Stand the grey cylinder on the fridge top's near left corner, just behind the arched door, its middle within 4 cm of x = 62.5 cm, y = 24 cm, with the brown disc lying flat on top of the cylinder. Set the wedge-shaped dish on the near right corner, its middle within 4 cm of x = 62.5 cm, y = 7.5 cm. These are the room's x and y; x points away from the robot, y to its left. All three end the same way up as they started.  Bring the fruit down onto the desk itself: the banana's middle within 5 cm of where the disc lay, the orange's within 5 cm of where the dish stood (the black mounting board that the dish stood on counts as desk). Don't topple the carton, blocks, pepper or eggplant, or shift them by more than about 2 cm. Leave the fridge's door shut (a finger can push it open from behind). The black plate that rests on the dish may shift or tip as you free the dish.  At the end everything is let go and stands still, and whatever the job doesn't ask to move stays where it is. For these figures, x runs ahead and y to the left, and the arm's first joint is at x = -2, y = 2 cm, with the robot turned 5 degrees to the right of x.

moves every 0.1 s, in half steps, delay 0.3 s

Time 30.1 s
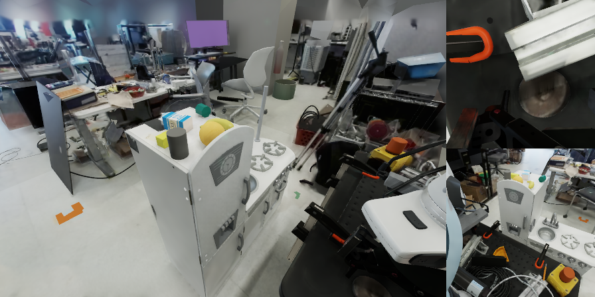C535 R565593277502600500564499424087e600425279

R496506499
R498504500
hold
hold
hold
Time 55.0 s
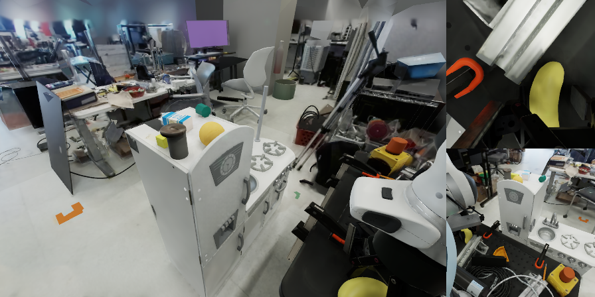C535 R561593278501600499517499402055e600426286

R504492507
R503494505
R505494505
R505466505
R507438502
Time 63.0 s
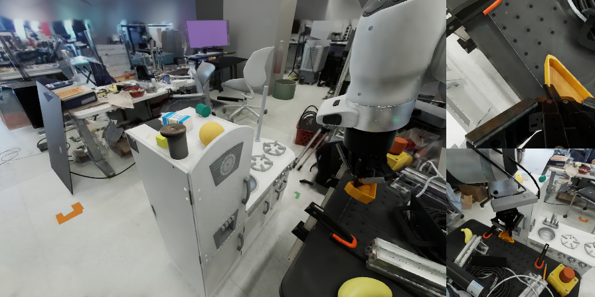C535 R581576326531595505517500401002e623418289

hold
hold
R496502499
R496502499
R496502499
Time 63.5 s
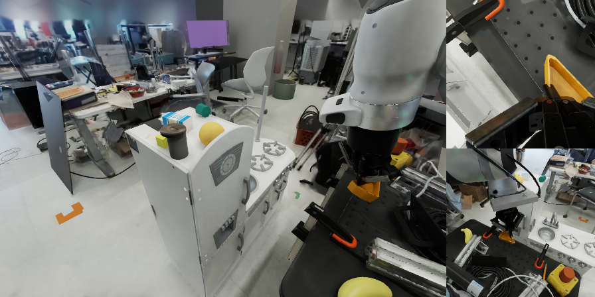C535 R582575326532595506518500402002e623418287

R496502499
R496502499
R496502499
R496502499
R496502499
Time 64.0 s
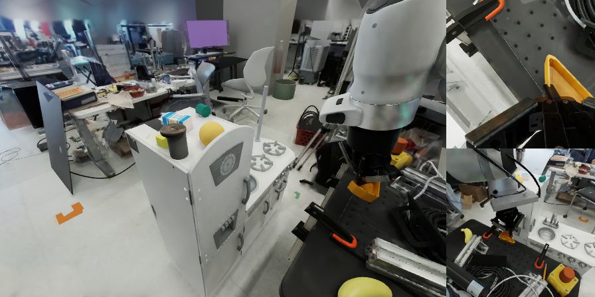C535 R582575326532595506518500402002e623418287

R496502499
R496502499
R496502501
R496502501
hold
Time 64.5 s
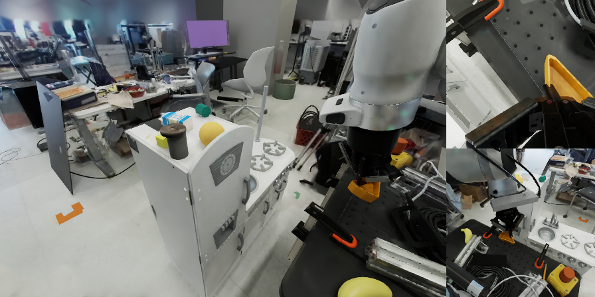C535 R582575326532595506518500402002e623418287

hold
hold
hold
hold
hold
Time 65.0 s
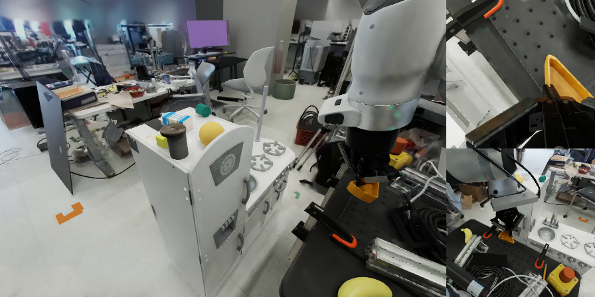C535 R582576326531595505518499402002e623418288

hold
R476478518502502500499
R449458535502504500499
R415432558500508500499
R389412570500510500499
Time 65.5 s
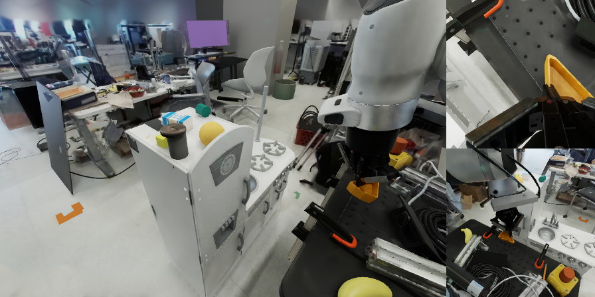C535 R581576326531595505518499402002e623418288

R374402574498514499499
R366402574496516499499
R361412571493520498499
R359422571493524498499
R355434572493528498499
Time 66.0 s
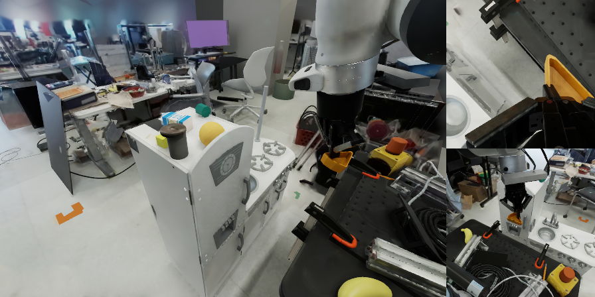C535 R566562339531595506511502401002e622419290

R352444577493532498499
R350456584495532497499
R347464591497532495499
R348478595499532494499
R348488595501532494499
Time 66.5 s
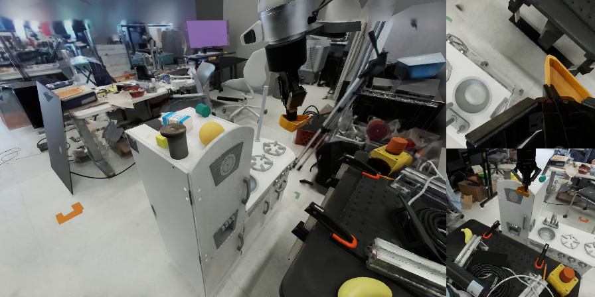C535 R542546353530596499498500400002e616424303

R359508588501528494499
R369524581501524494499
R398556562502520493499
R423580547502516493499
R451594526504510493499
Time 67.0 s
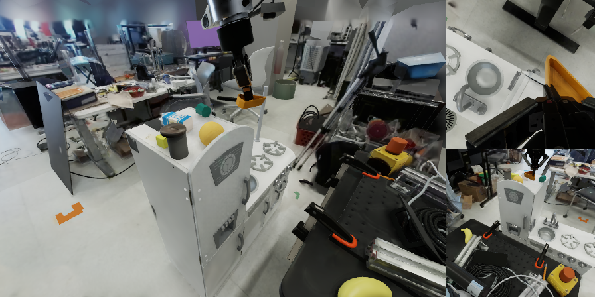C535 R517540368529596492481497402002e602440320

R473596515505506495499
R483574506507504496499
R485554506510504498499
R486528503510502500499
R490514500512502499499
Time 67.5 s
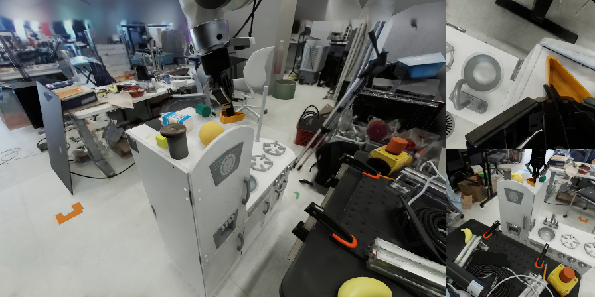C535 R508556374530594487474495403002e590457327

R490504500512500499499
R492500502512500499499
R492500502512500499499
R492500502512500499499
R494500501512500499499
